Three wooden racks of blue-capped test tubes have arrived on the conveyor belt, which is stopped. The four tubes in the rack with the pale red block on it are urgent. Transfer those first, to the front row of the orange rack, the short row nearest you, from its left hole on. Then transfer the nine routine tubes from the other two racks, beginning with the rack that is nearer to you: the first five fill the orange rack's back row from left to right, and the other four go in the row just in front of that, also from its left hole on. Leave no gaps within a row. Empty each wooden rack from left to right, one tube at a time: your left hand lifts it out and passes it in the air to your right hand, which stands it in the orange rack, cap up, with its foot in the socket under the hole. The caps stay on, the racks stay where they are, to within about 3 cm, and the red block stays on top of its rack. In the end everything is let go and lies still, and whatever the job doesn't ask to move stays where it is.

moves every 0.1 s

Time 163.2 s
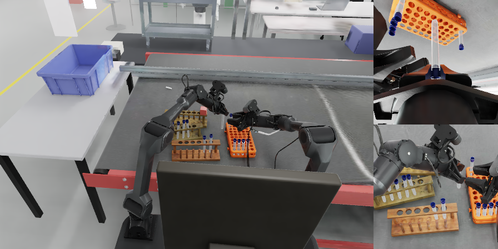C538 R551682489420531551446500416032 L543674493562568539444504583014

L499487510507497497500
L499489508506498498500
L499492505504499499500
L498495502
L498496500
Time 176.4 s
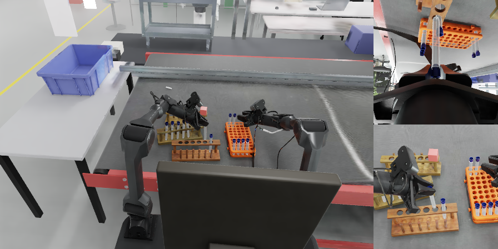C538 R567693509430531564433501426024 L522678477578559520474501597014

R478485469498503500500 L512466504502496499500
R479486470498503501500 L516469508502495498500
R480487471499504501508 L522479518502493498500
R481488471498504501508 L527490528501492498500
R482489473498504500500 L528497534501491498500
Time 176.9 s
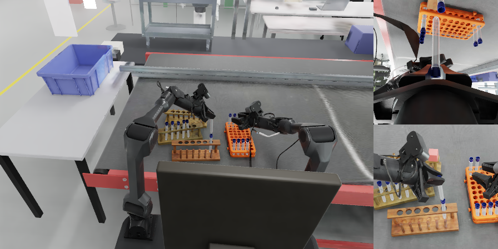C538 R557685494430530565433501426031 L530671479578560521473502596014

R486493480498503500500 L526498536502490498500
R490498488498503500500 L523495533503490497500
R494502493497503500500 L519491530504491497500
R496503496497503500500 L516489527505492497500
R497504497497503500500 L513488524506492496500
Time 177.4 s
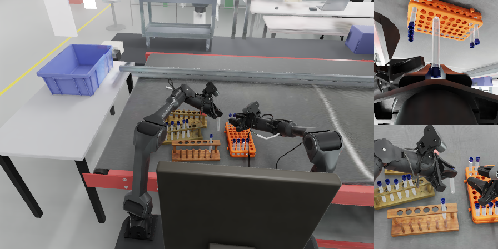C538 R553681488430529565432501426031 L539674488576561522469504595014

R498505500498503499500 L508487519506493496500
R499507503498503499500 L506485518506493496500
R500508504498503499500 L506484518507493496500
R501508505497502499500 L507483518507493496500
R500508505498502498500 L507484518507493496500
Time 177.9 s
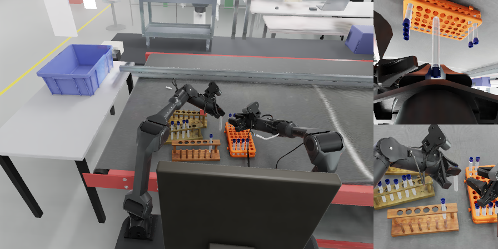C538 R553680487430529566431500427031 L541675490575561524467504594014

R500507505498502498500 L507483519506493496500
R500506504 L507483519507493496500
R500505504 L504482516507493496500
R500504503 L502482513507494496500
R499502502 L501481512507494496500
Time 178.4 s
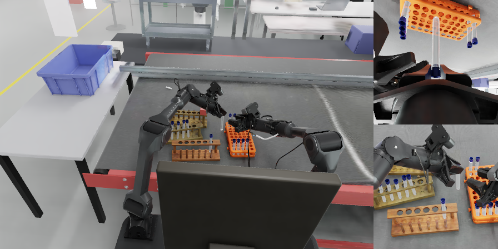C538 R553682488432532566430500428031 L543676492575562524466505594014

L501480512507494496500
L501480512507494496500
L501481512507494496500
L501483511507495496500
L500485508505496497500
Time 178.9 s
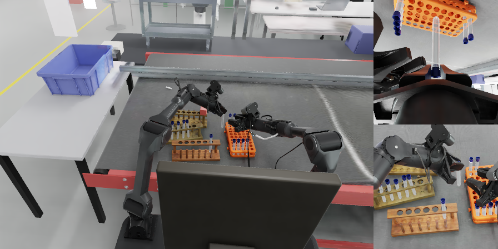C538 R553682488432532566430500428031 L544674494575560529462502593014

L499488505504498498500
L499492502502499499500
L500495501
L500498501
hold
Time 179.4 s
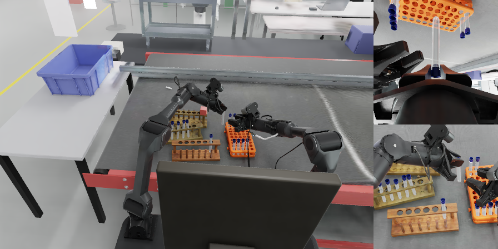C538 R553682488432531566430500428031 L543671495575558531461500592014

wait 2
R492499504 L500500500499500501500
R484498508 L500500500498500503500
R477497513 L500502499497500504500
R474497516 L500507498495501505500
R478497516 L501511498495501505500
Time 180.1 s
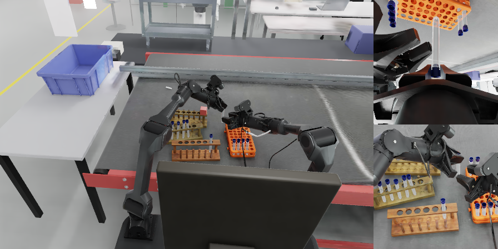C538 R545682492432532566430500428031 L543669496573560532460500592014

R482497515 L500511499496501503500
R491497509 L500510499497501502500
R496497504 L500509499
R500496500 L500509499
R500495499 L500507500
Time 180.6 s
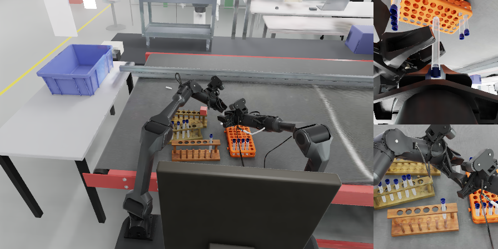C538 R542683496432533566430499429031 L543670495573562530461501592014

R500495499502499500475 L500505500
R500495499502499500475 L500502500
R500495499502499500489
R501495499
R501495499
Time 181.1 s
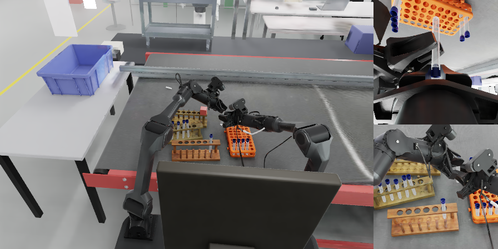C538 R541683495432532566430500428012 L543671495572562530461501592014

R500496499
R500496499 L500500500500500500523
R500496499 L500500500500500500523
R500496499 L500500500500500500512
R500498500
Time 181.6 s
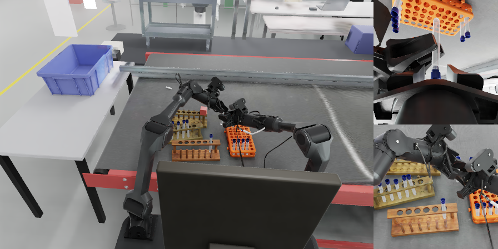C538 R541682495432532566431500428012 L543671495572563529461502592036

hold
hold
L492497498
L484494495
L476504488
L471512483502500499500
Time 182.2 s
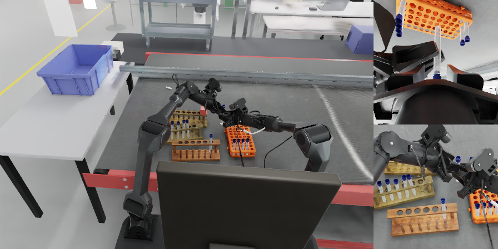C538 R541682495432531566431500428012 L539673492572564528462502592036

L478513486
R506501505 L482518489503500498500
R513502510 L483525487502500497500
R515503512 L484528487502501497500
R521507518 L484530486501501497500
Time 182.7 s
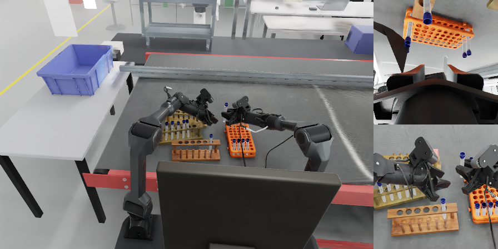C538 R545680498431530566431503427012 L531682485574561529463501593036

R527510523497501500490 L483531485
R530510525497501500490 L483531484501501498500
R531510526497501500490 L486532484
R532510526497500501490 L488533485500502498500
R533509527497500501490 L489533485499502497500
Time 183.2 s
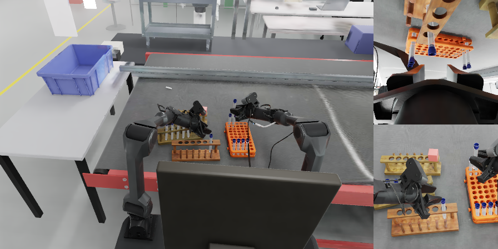C538 R558682509431531565432503427011 L524694480575559531462498593036

R534510528497501501490 L495529487498503498500
R534509528497501501490 L500524490498503498500
R533509528497502502490 L504521491497503498500
R528519525497502502490 L505518491496503498500
R522529523497503502490 L505516491495504498500
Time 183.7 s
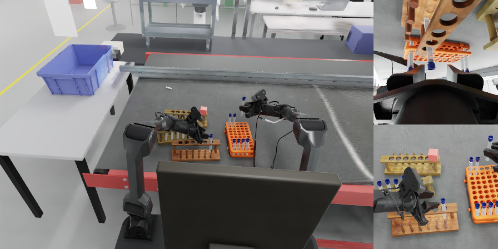C538 R570687519430532563434503425011 L522699480575557534461495592036

R516530519498503502490 L505513490495504499500
R507529515499503502490 L505511489494504499500
R501523512500503503490 L505511489494504498500
R498518510500503503490 L505511488494504498500
R497515507500503503490 L505509488495504499500
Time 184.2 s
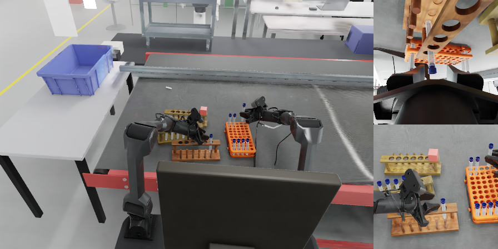C538 R572699523430534563434502425011 L523701480575558533462498592036

R497511506500503503490 L504505491497503499500
R495506507500503503490 L503501494498503499500
R492503507499503503490 L502501496
R491501507499503503490 L501500498
R492499509499503503490
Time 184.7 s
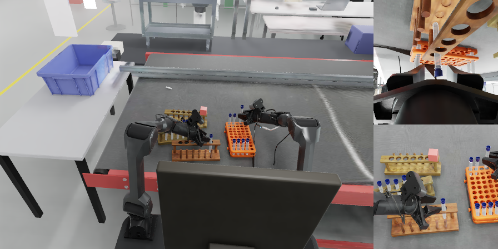C538 R570702525429533562435502424011 L524702478576558529464501593036

R493498510499504502490
R495499510499504502490
R497499507499504502490
R499498505499504503490
R500498504499504503490
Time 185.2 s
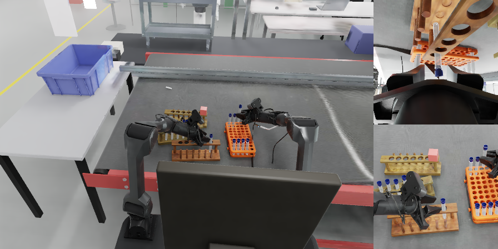C538 R569702526429533562435502424011 L524702477576558529464501593036

R500497504499504502490
R500497504499504502490
R500498503499503502490
R500498501
hold
